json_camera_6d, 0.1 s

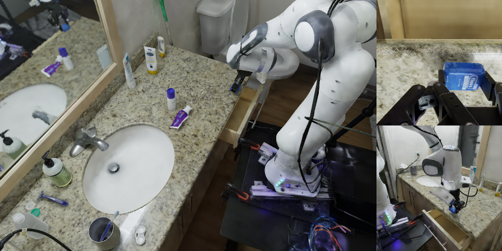R 230 -187 1317, -17 51 84, -46 72 -53, 51. Camera 1000, 0 -58 -81
{"arm": {"position": [0.230, -0.187, 1.317], "rotation": [0.872, 0.477, -0.107, -0.457, 0.717, -0.526], "gripper": 0.051}}

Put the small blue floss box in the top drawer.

{"arm": {"position": [0.263, -0.191, 1.316], "rotation": [0.881, 0.461, -0.103, -0.442, 0.728, -0.524], "gripper": 0.011}}
